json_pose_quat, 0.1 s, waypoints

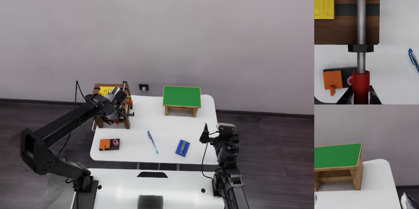R 242 -289 217, 98 4 -19, 1 -99 -13, 88. L 278 170 219, 35 0 -94, -1 -100 -1, 17. Camera -185 -49 1007, 57 4 -82, 3 -100 -2
{"right": {"position": [0.242, -0.289, 0.217], "rotation": [0.055, -0.771, 0.039, -0.633], "gripper": 0.088}, "left": {"position": [0.278, 0.170, 0.219], "rotation": [0.003, -0.984, 0.005, -0.178], "gripper": 0.017}}

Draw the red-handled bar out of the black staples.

{"left": {"position": [0.204, 0.176, 0.219], "rotation": [-0.007, -0.985, 0.002, -0.174], "gripper": 0.000}}
